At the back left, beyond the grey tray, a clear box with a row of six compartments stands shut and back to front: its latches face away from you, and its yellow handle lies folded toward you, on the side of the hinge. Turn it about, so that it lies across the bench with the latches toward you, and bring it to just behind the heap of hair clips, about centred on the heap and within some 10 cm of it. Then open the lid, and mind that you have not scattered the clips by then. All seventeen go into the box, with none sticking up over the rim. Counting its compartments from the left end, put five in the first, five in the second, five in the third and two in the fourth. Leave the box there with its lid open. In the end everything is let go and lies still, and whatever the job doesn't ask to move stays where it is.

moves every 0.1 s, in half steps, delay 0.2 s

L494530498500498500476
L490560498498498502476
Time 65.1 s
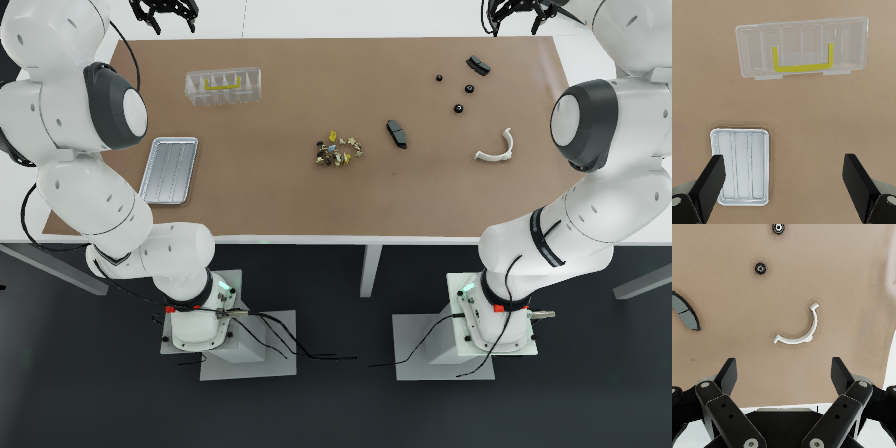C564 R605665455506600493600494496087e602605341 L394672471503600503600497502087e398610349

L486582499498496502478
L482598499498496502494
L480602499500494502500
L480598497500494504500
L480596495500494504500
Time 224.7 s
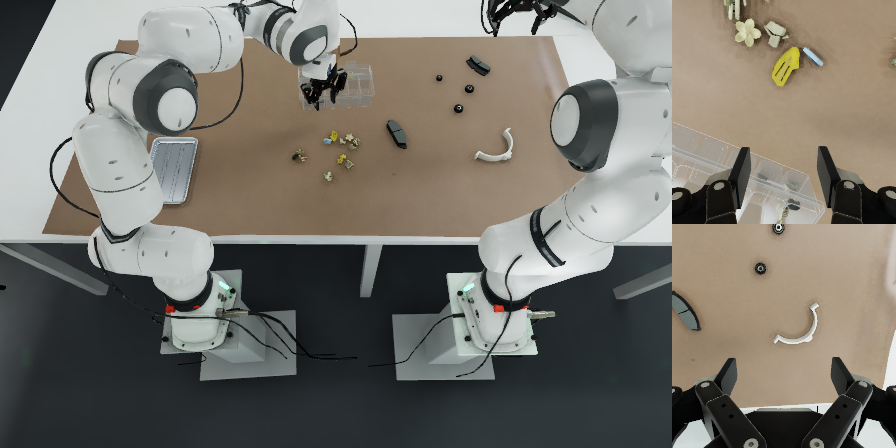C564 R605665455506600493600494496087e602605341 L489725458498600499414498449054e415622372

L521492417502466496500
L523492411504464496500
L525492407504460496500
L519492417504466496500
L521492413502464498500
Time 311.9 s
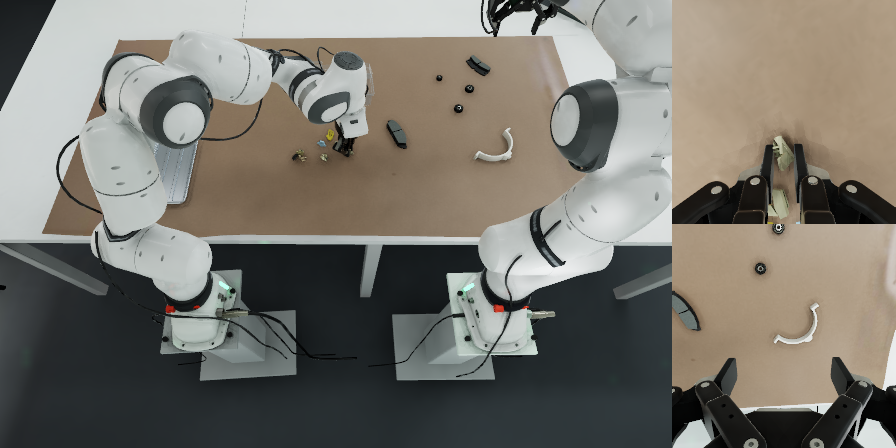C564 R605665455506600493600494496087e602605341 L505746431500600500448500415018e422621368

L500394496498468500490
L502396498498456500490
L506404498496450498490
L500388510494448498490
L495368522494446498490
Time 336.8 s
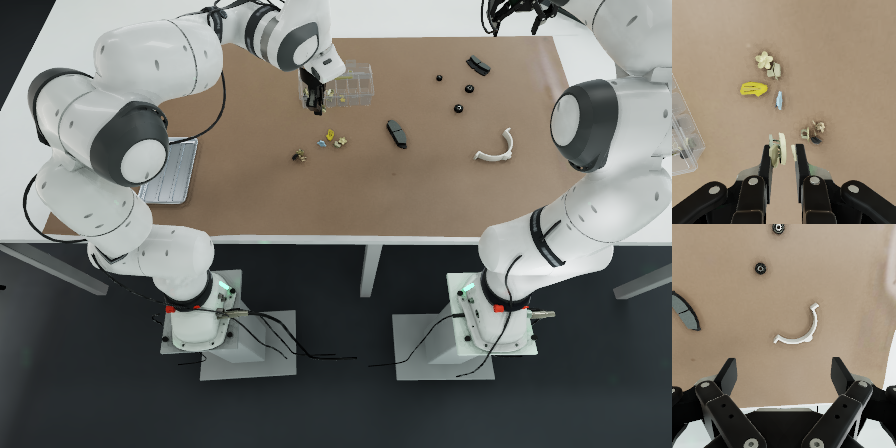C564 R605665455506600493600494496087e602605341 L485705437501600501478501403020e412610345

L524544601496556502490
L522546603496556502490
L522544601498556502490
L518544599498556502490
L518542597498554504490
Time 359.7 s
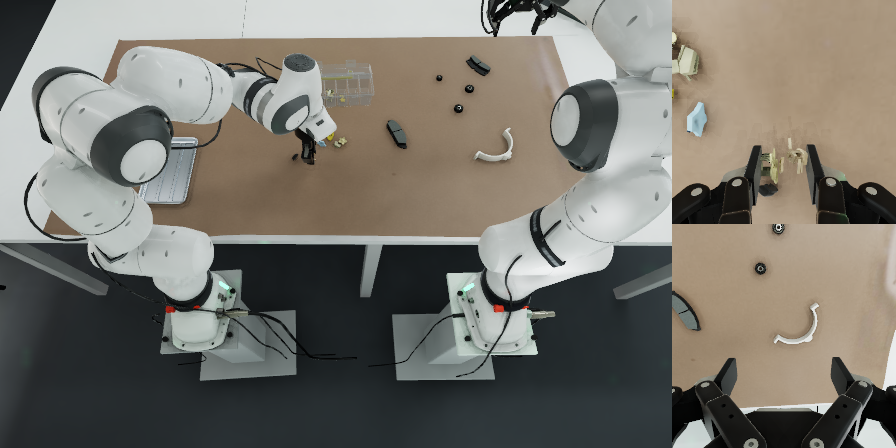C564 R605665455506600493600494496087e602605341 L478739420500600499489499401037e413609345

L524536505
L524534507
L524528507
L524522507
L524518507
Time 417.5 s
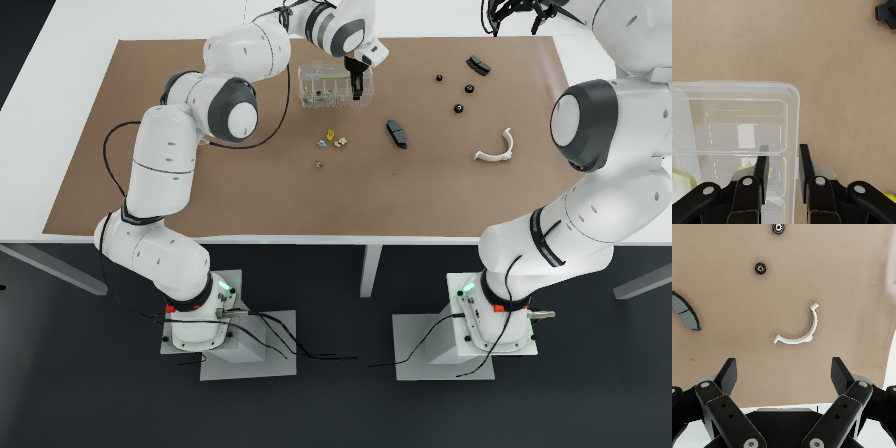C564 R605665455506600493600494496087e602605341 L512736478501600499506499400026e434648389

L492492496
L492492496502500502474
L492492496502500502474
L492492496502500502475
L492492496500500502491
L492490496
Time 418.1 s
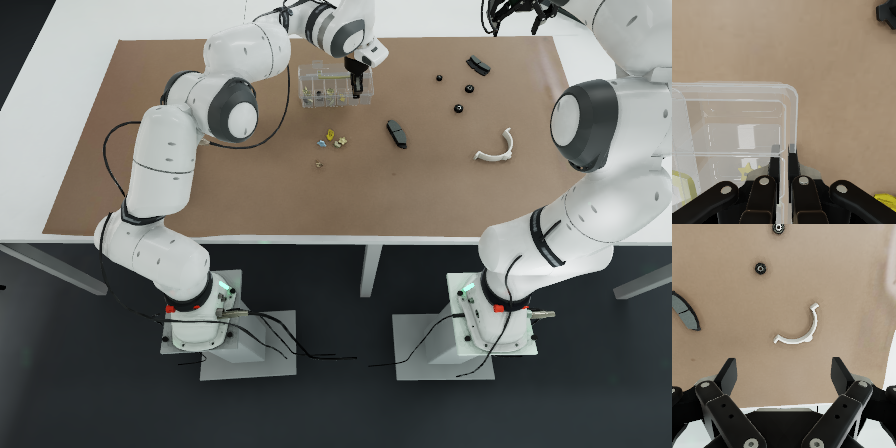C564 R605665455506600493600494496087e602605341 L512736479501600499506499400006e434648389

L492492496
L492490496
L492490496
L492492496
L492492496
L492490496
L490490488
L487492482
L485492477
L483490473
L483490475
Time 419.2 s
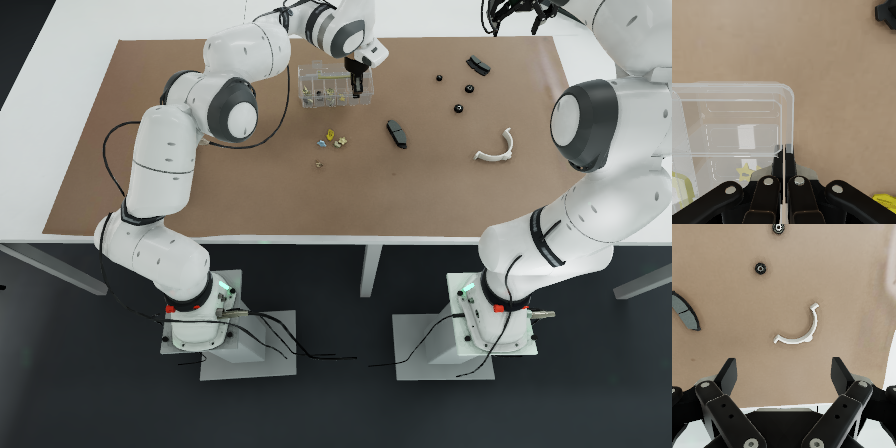C564 R605665455506600493600494496087e602605341 L512736478501600500506499400004e434647389

L481490475
L481490475
L481490477
L483490481
L485490485
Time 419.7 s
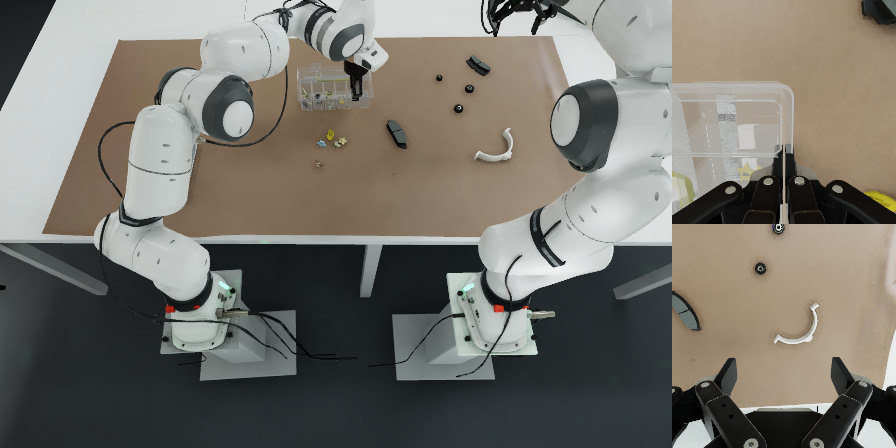C564 R605665455506600493600494496087e602605341 L511736475500600500506500400004e433644387

L487490486
L490490488
L492490490
L496490492
L498490494
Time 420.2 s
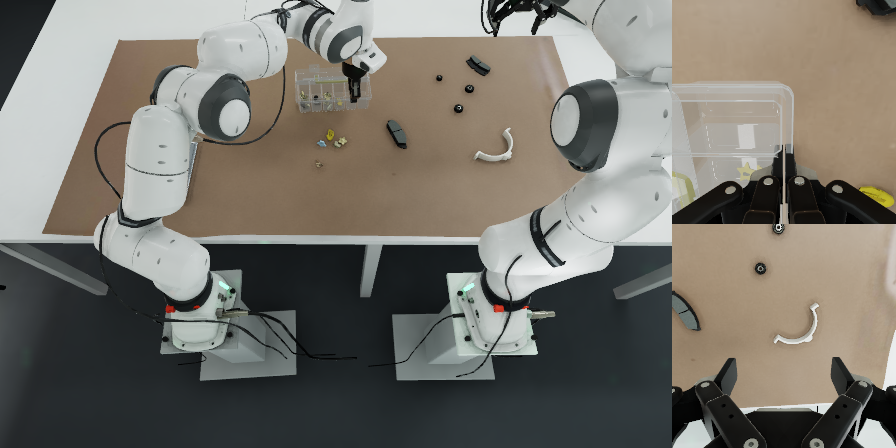C564 R605665455506600493600494496087e602605341 L510736474499600500506500400004e432642386

L498492496
L500492496
L500492496
L502492496
L502492496
L502492496
L502492496
L502492496
L502492496
L500492498
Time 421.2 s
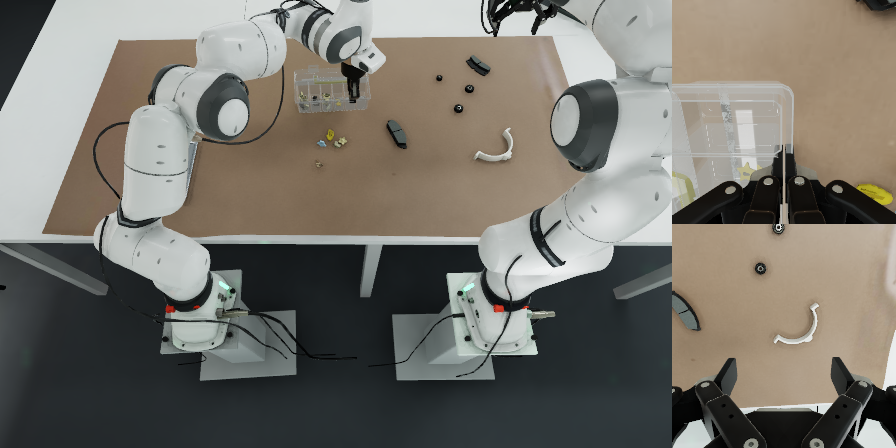C564 R605665455506600493600494496087e602605341 L509736473499600500506500400004e432642386

L500494500
L500496500
hold
hold
L500498500500500500520
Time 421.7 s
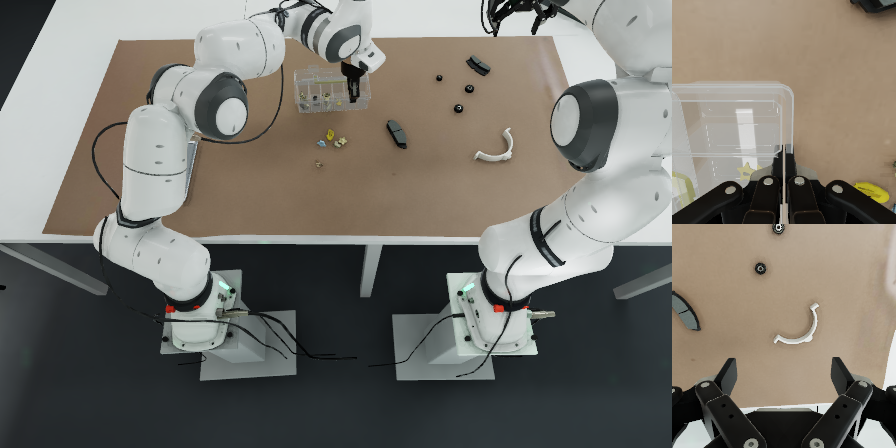C564 R605665455506600493600494496087e602605341 L509735473500600499506499400004e431641386

L500498502500500500520
L500498502500500500519
L500500500500500500508
L498506500
L498508498
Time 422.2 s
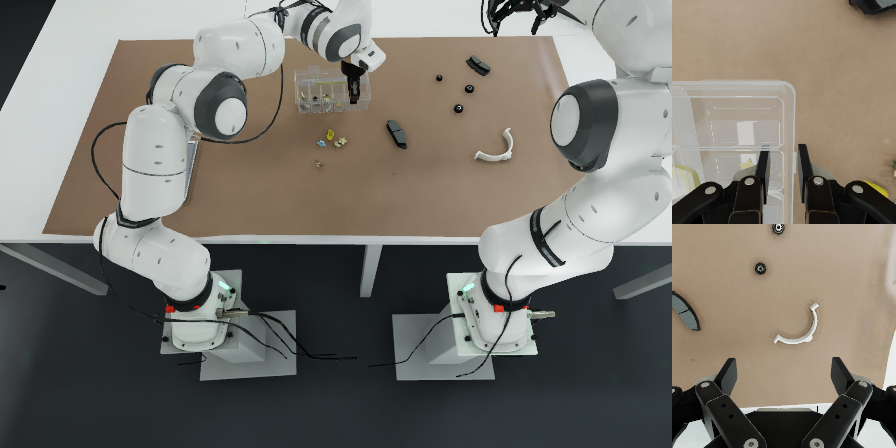C564 R605665455506600493600494496087e602605341 L510734473500600500506500400024e431641385

L498510498
L500510498
L500510498
L500508498
L500508498
L500478498
L500448498
L500422498
L498406498
L501420472498500502522
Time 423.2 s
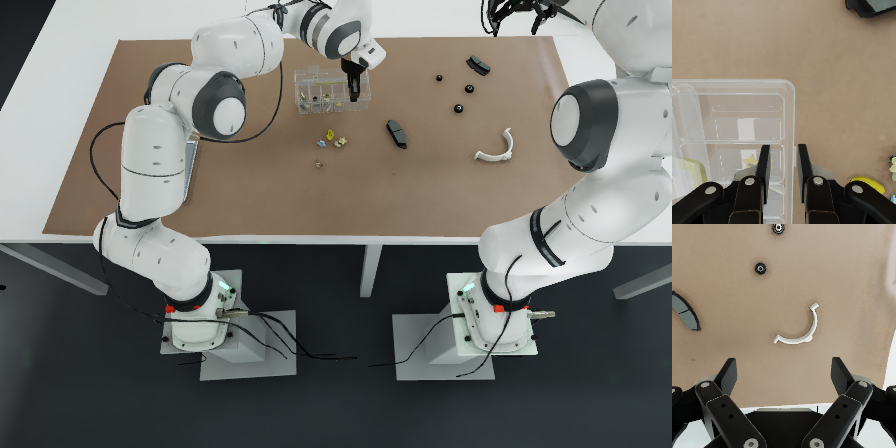C564 R605665455506600493600494496087e602605341 L510730473501600501506501400024e431639384

L504444446498502500522
L503470432496502502521
L499482416496500502508
L495482410
L495482416
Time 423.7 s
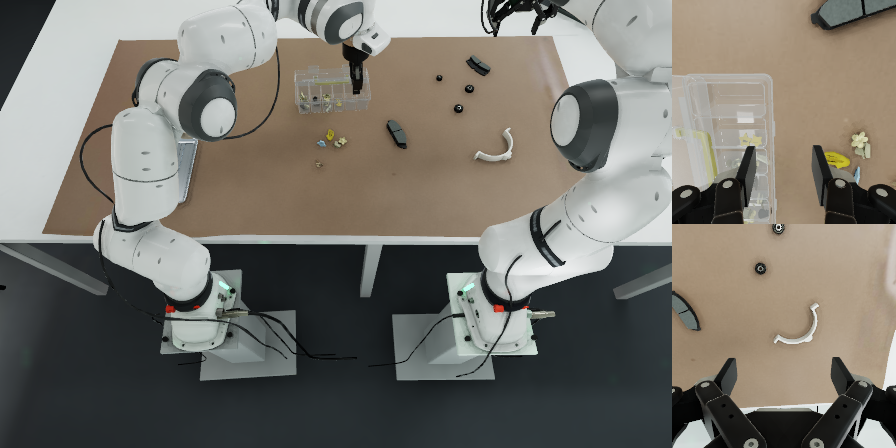C564 R605665455506600493600494496087e602605341 L511715466501600501506501400046e429632379

L495478416
L495478418
L495480424
L496488448
L496490458
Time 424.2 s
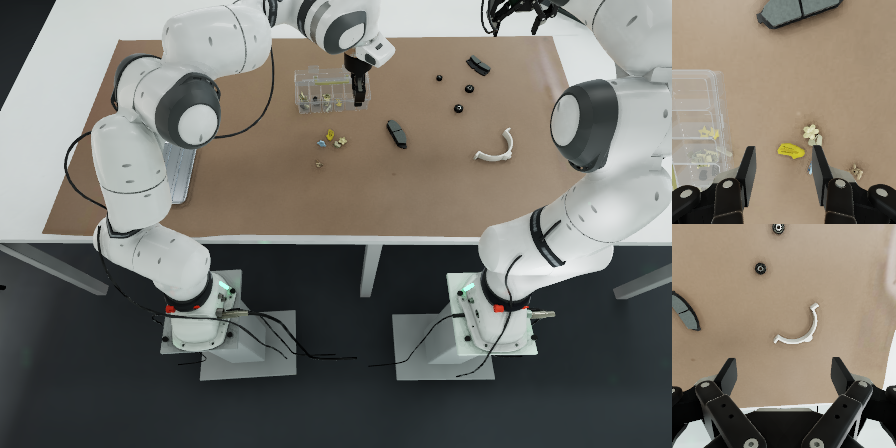C564 R605665455506600493600494496087e602605341 L512711450500600499506499400046e425623370

L499492466
L503494468
L503494472
L505492478
L505492482
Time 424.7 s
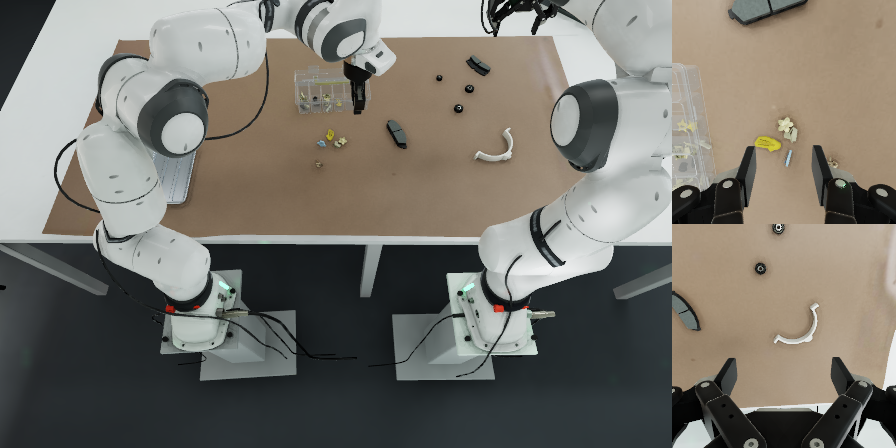C564 R605665455506600493600494496087e602605341 L511708441499600500506500400046e423619363

L505494484
L505494486
L505494486
L506494490
L506496494
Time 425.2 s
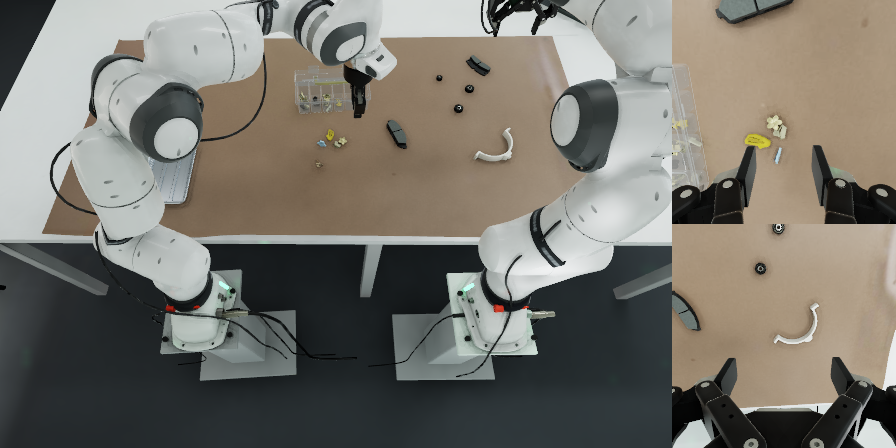C564 R605665455506600493600494496087e602605341 L511707437499600499506500400046e422617360

L508498498
L508500502
L508500504
L508500504
L508500504
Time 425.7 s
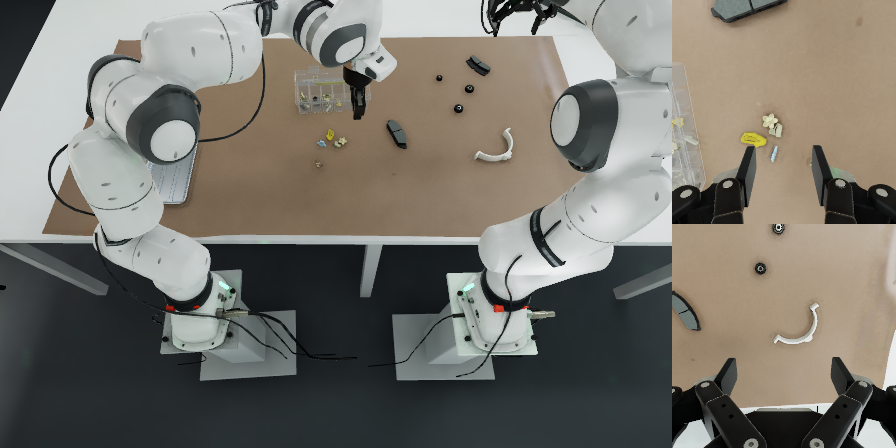C564 R605665455506600493600494496087e602605341 L511706435499600500506500400046e421616359

L508500504
L506500504
L506500504
L506500502
L506500502
L506500502
L506500504
L506500504
L506500502
L504500502
L504500502
L482514489500506500508
L457528478500512500508
L437540466500518500507
L443530470500518500500
L437528468502518500500
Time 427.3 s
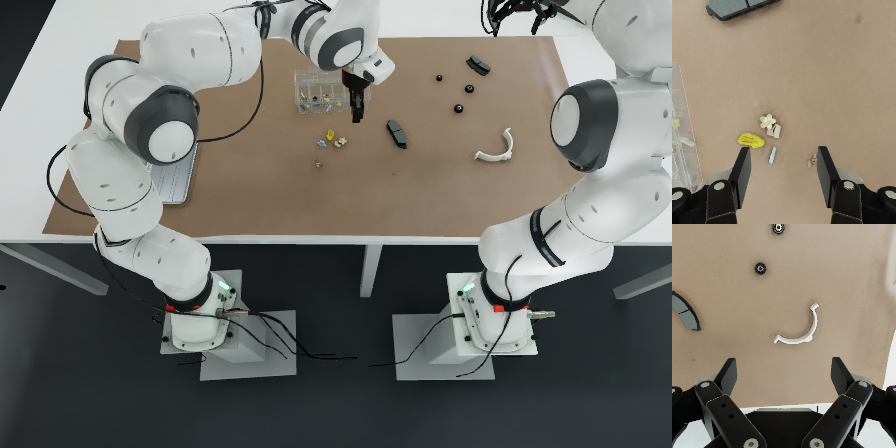C564 R605665455506600493600494496087e602605341 L509709434500600499505499400054e421615357

L435528464502522498500
L428534459502524498500
L445526468502520498500
L441528468502520500500
L441530466502522500500
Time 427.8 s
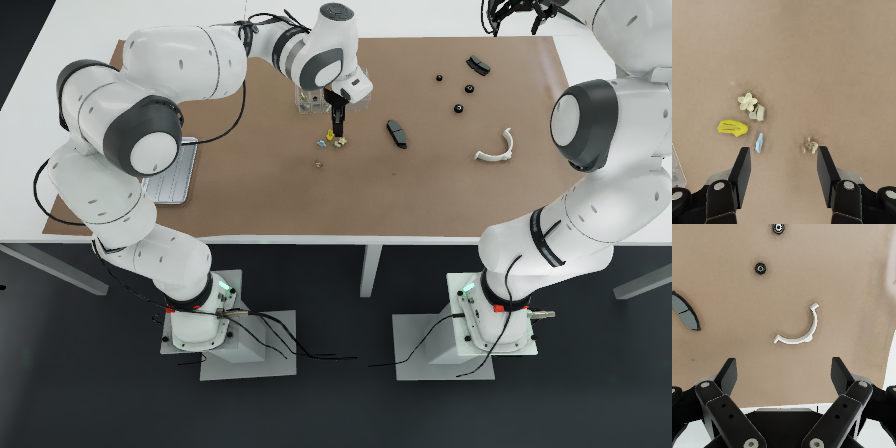C564 R605665455506600493600494496087e602605341 L497716428500600499495499400054e416611349

L439536464502524498500
L451528474502520498500
L461530481502516498500
L473530487502512498500
L484532491502510498500
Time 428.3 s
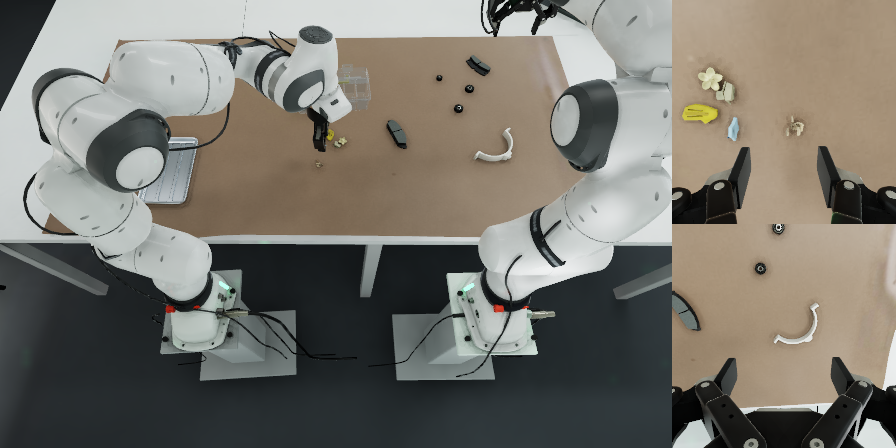C564 R605665455506600493600494496087e602605341 L486724422499600499485499401054e413609342

L490526494502510498500
L496522498502508498500
L500518504502508498500
L504514506502508498500
L506514508500508498500
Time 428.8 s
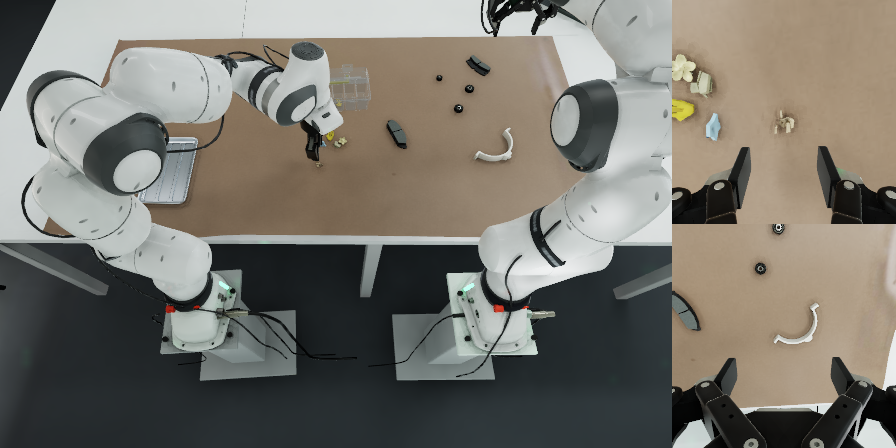C564 R605665455506600493600494496087e602605341 L482730419499600499483499401054e412609341

L506516510500508500500
L508518510500508500500
L510520512500508500500
L511518514500508500500
L513514514500508500500
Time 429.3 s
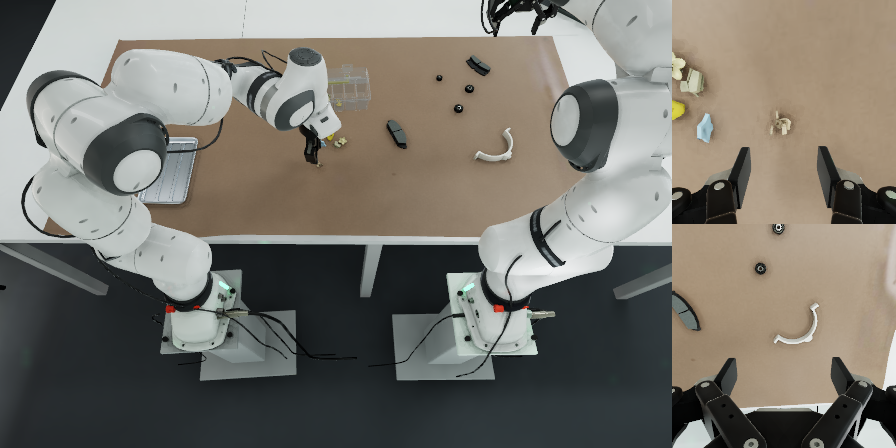C564 R605665455506600493600494496087e602605341 L481733418500600500483500401054e412609341

L515512515500508500500
L515510515500508500500
L515510515500508500500
L515510515500508500500
L515510515500508500500
L515508515500508500500
L513508516500508500500
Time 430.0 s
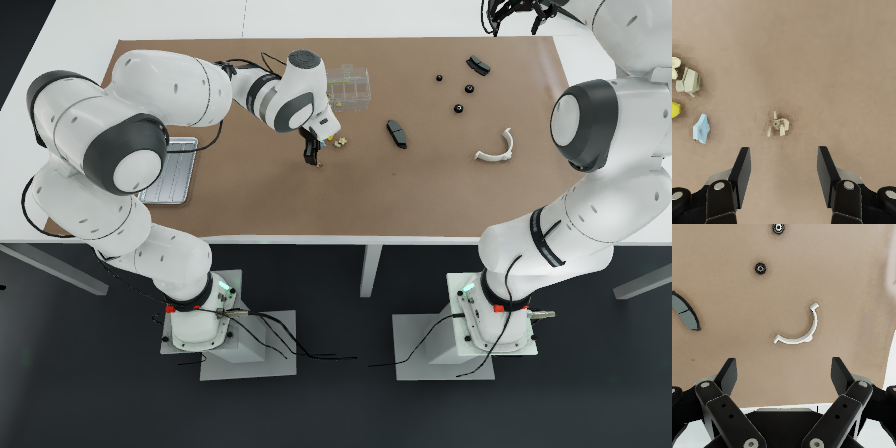C564 R605665455506600493600494496087e602605341 L481734418500600500483500401054e412609341

L513506514
L511502514
L510500512
L510498512
L510498512
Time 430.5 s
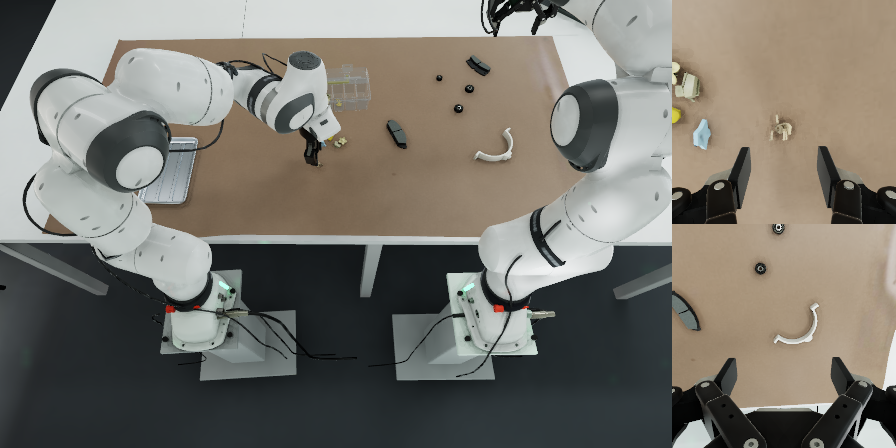C564 R605665455506600493600494496087e602605341 L482735419500600500482500402054e413609342

L510498512
L508498510
L506500506
hold
hold
L502500496
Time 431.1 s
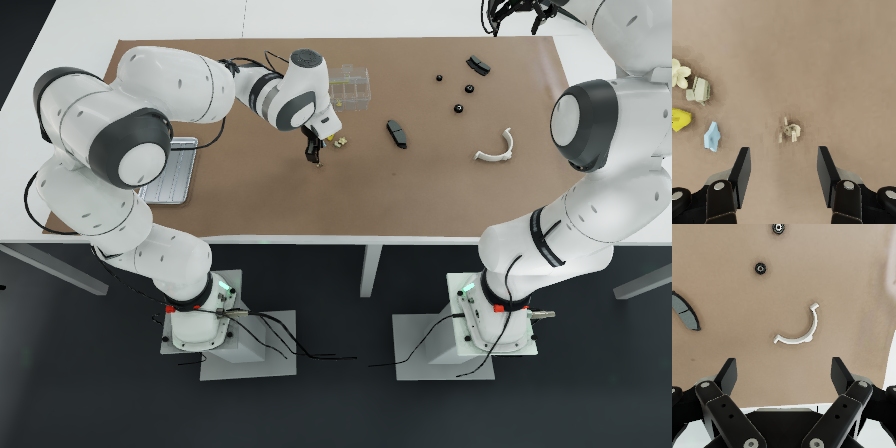C564 R605665455506600493600494496087e602605341 L483735421501600500480501402054e413609344

L500498494
L500498494
L498498496
L498498496
L498498496
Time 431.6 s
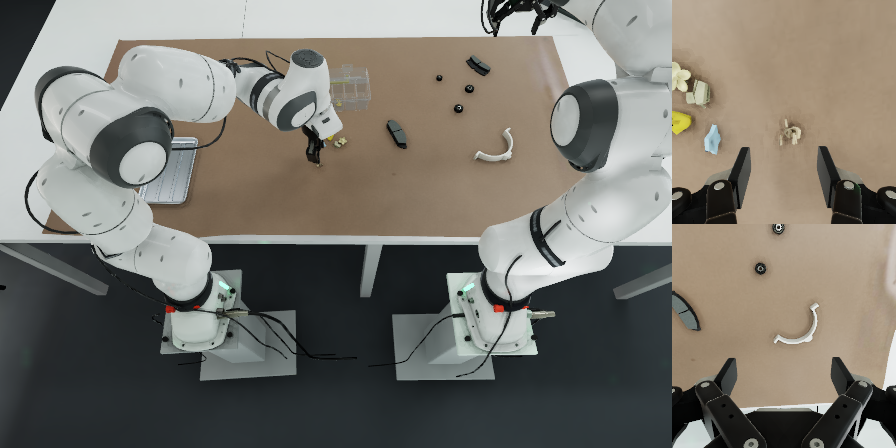C564 R605665455506600493600494496087e602605341 L483735420500600500480500402054e413609344

L498498496
L498498496
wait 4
L500516500
L500530500
L500540500
L500538500
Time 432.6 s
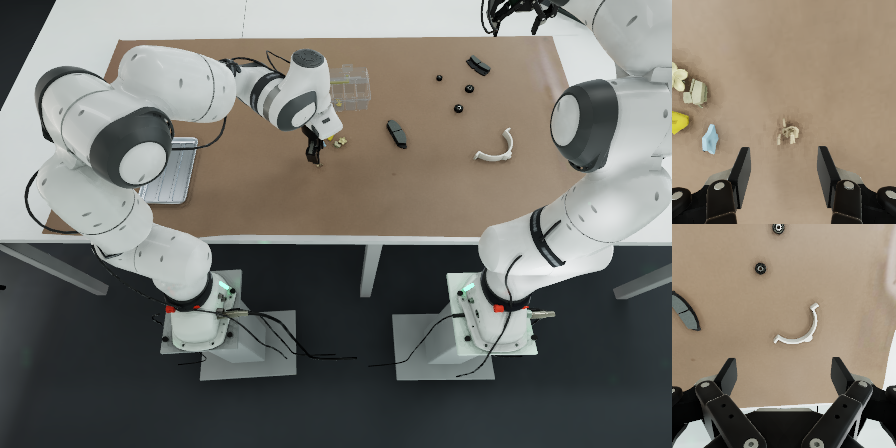C564 R605665455506600493600494496087e602605341 L483735420500600500479500402054e413609345

L504540502
L504536502
L504534500
L504532500
L504530500
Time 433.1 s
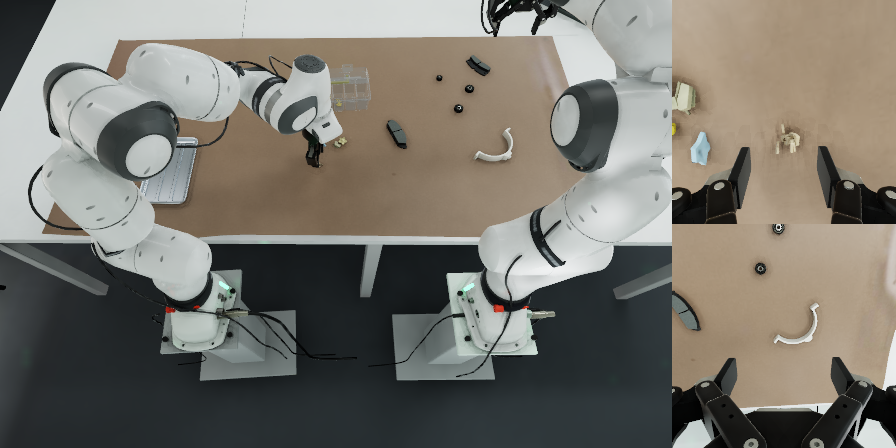C564 R605665455506600493600494496087e602605341 L482740420499600499478498402054e414610348

L504530500
L504528500
L504522500
L504518500
L504512500504496496500
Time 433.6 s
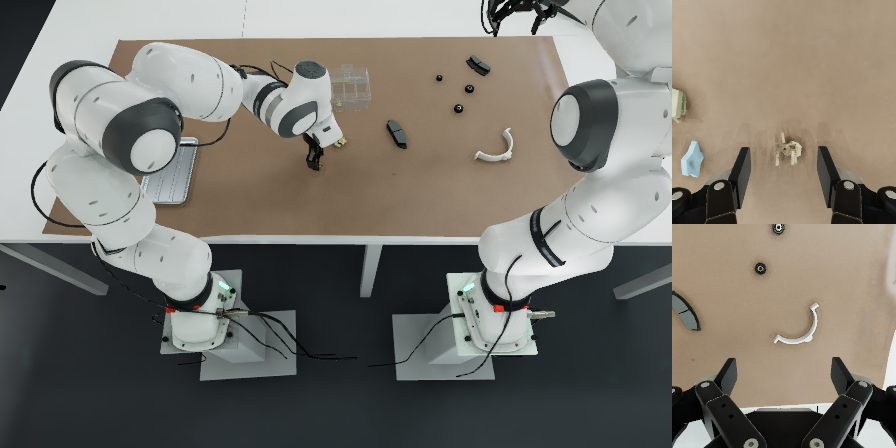C564 R605665455506600493600494496087e602605341 L482744420499600498478498402054e415611350

L504510500504496496500
L502510500
L502510500
L502508500
L502508500
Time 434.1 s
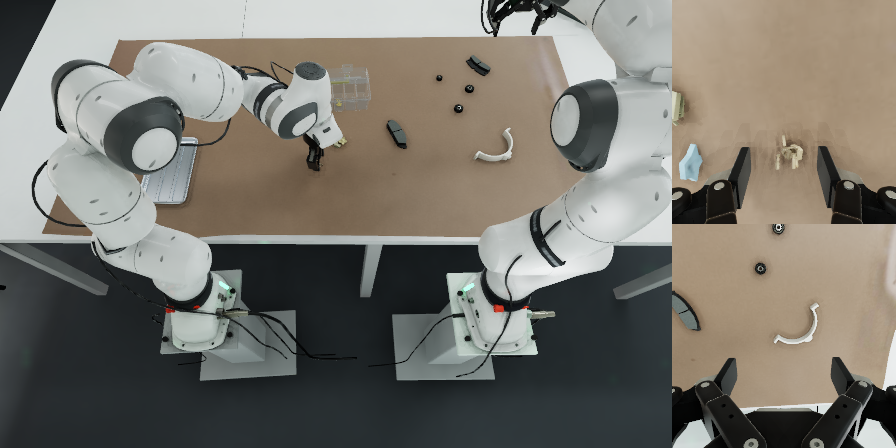C564 R605665455506600493600494496087e602605341 L483744420499600499478498402054e415612351

L502508498
L504508498
L504508498
L504508498
L504508498
L502508498502496498460
L502508498502496498460
L502506498502498500460
L502504500502498500464
L502504500502500500477
L502504500500500498477
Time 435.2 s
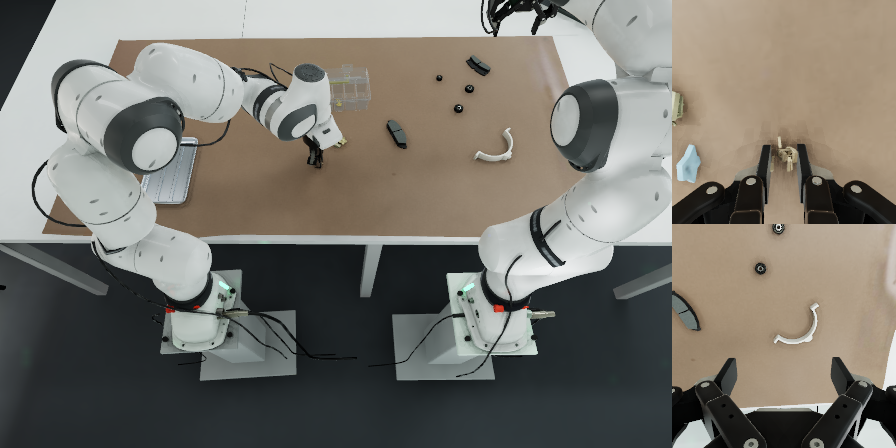C564 R605665455506600493600494496087e602605341 L483745420500600499480499402023e415612351

L500504500500500498477
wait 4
L500470500
L500436498
L500396500500486500490
L496360498500476500490
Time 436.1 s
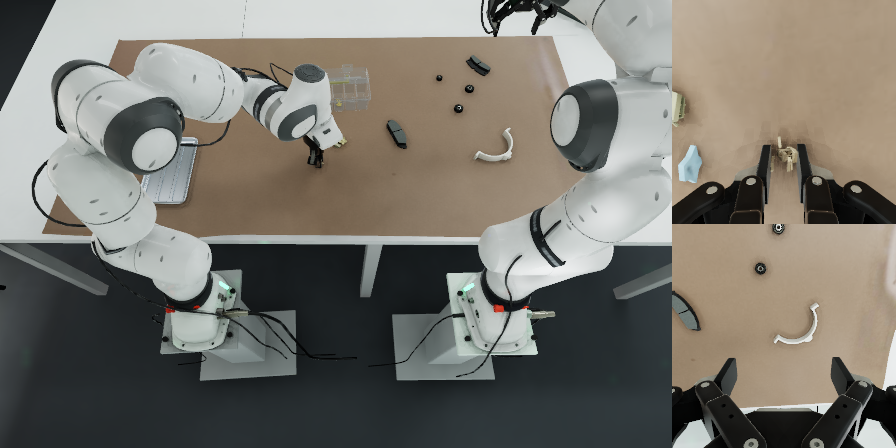C564 R605665455506600493600494496087e602605341 L483745420500600500480500402023e415611350

L492340508500476502490
L491334516500480502490
L489340526500488500490
L489350536498492500490
L491396524496496498490
